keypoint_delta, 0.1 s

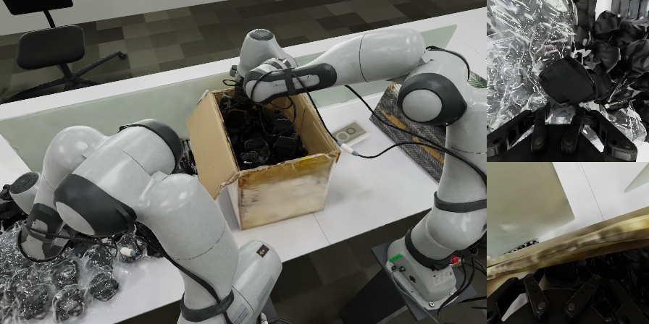R -18 767 826, -20 98 8, 98 20 -7, 89. L -525 949 422, 0 100 0, 95 0 32, 54. Camera 979, 0 78 63, 100 -1 0

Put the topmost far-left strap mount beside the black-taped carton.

R499505501538506499460491505 L499511500465499486540499512
